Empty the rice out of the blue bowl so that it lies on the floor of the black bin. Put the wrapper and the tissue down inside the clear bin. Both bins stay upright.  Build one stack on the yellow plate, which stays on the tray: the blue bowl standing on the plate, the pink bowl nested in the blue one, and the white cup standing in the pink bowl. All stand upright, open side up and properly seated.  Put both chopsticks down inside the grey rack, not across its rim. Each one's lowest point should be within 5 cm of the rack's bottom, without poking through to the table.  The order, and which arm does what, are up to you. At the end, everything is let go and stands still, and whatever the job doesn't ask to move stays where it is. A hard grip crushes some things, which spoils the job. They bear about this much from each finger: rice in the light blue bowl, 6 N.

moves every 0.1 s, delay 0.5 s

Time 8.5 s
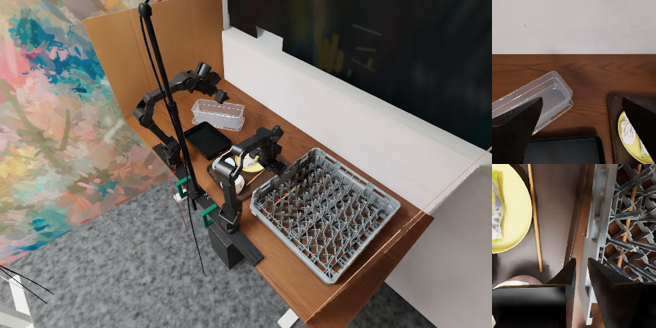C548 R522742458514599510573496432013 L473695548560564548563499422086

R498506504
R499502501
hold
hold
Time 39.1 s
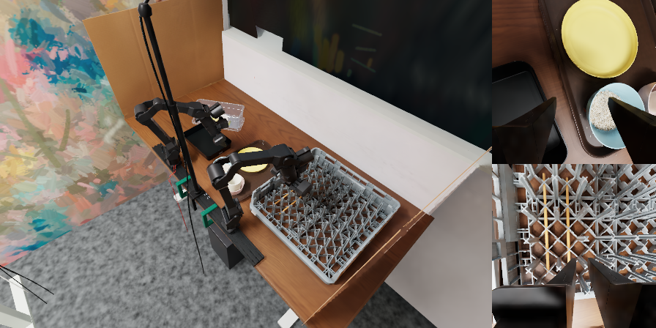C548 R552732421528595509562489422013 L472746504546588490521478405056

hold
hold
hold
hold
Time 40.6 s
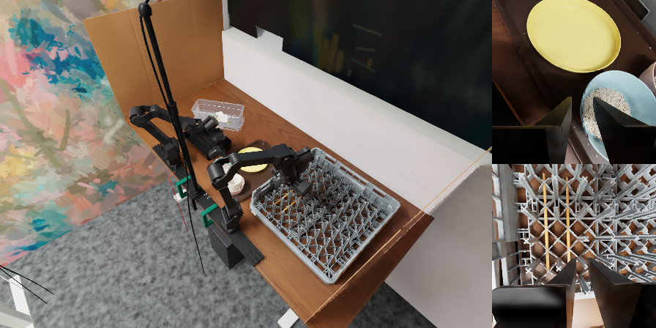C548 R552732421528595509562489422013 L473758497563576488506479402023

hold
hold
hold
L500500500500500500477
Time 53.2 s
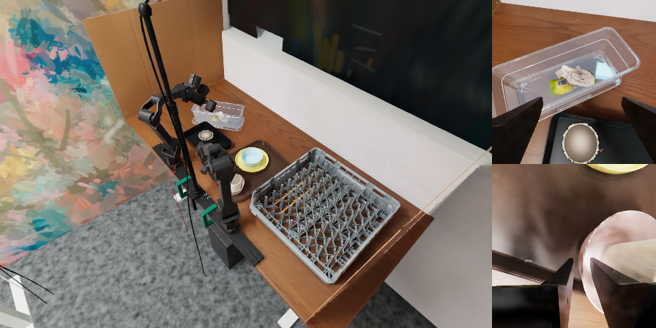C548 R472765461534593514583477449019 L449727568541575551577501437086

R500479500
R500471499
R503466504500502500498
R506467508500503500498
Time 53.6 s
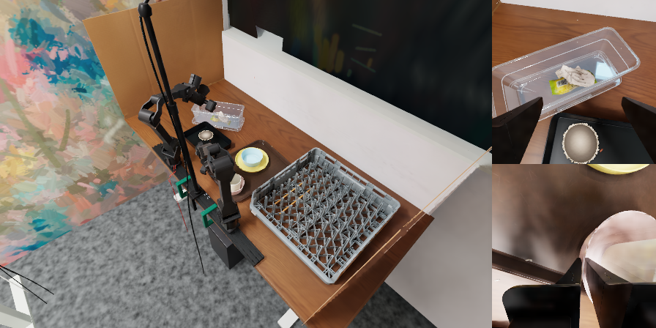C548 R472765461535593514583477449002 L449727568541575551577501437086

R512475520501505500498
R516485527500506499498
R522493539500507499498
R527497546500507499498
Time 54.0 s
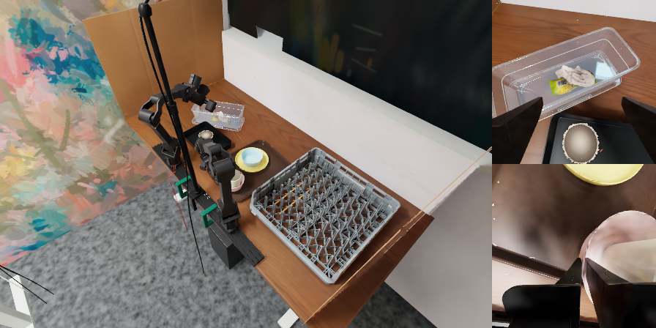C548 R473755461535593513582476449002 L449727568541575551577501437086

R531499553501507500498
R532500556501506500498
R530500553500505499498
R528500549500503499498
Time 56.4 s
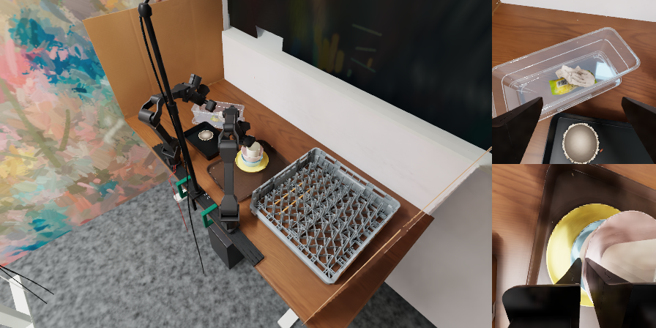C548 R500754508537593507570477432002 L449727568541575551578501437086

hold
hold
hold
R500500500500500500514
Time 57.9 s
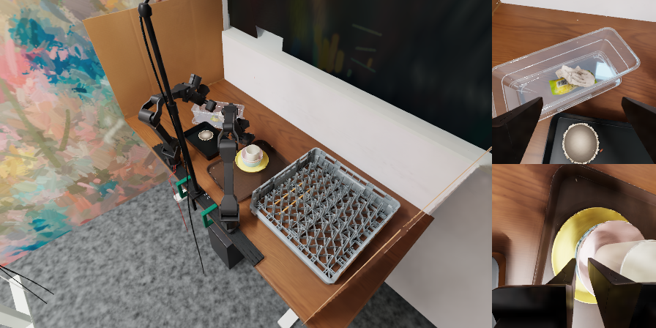C548 R498749510537593507571477433013 L449727568541575551578501437086

hold
hold
hold
hold
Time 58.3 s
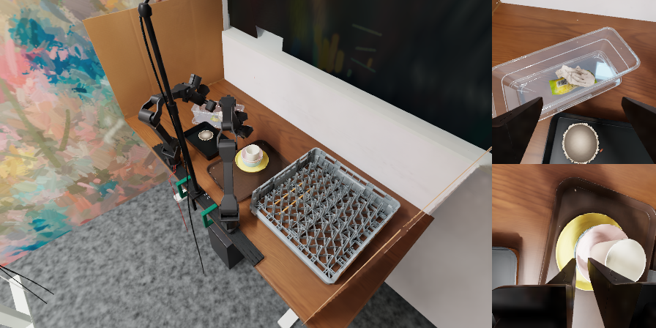C548 R497739512537593507571477433013 L449727568541575551578501437086

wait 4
R500498497501497500540
R499496495503494501540
R498492488506486502540
R497487483509479503537
R496484477512473504523
R496481475513470504506
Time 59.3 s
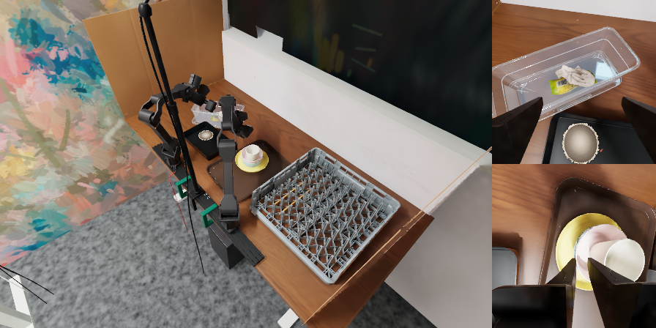C548 R497739511537593507571477433020 L449727568541575551578501437086

R496483476512472503500
R496485478511474503500
R497490484508482502500
R498493490505489502500
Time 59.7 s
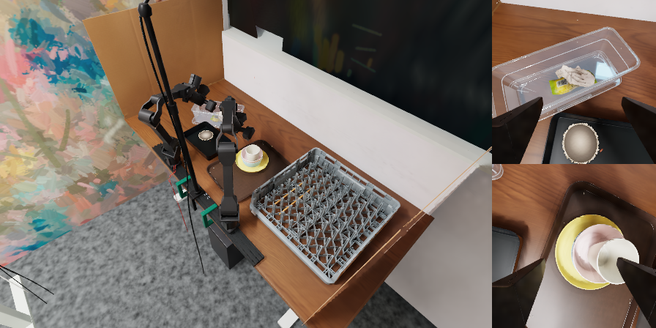C548 R496735505528592526587488452088 L449727568541575551578501437086

R499497495502496501500
R500499498
hold
hold
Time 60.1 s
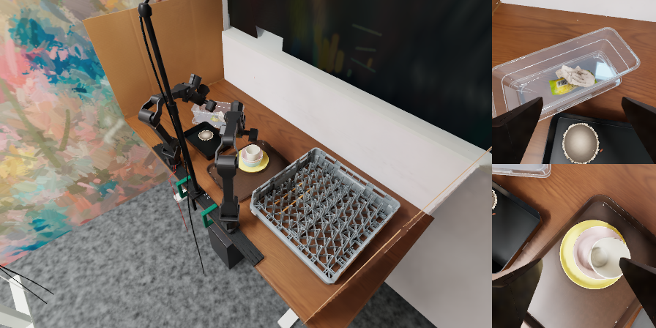C548 R494728496509588547599499484086 L449727568541575551578501437086

hold
hold
hold
hold
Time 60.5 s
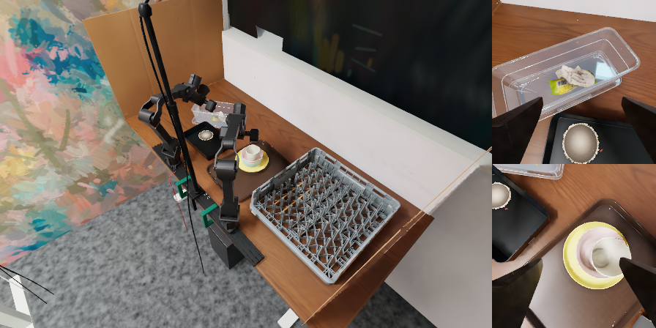C548 R494728495506587548599500487086 L449727568541575551578501437086

hold
hold
hold
hold
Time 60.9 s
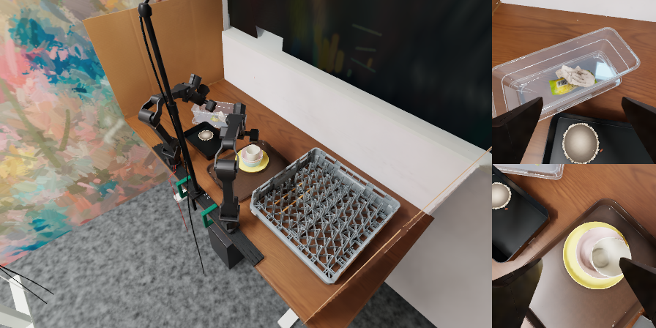C548 R494728495506587549599500487086 L449727568541575551578501437086

hold
hold
hold
hold
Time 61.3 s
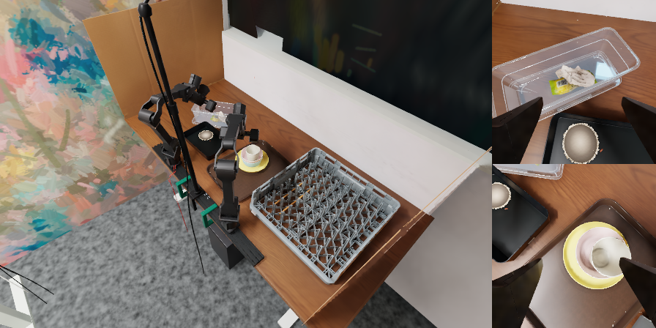C548 R494728495506587548599500487086 L449727568541575551578501437086

done
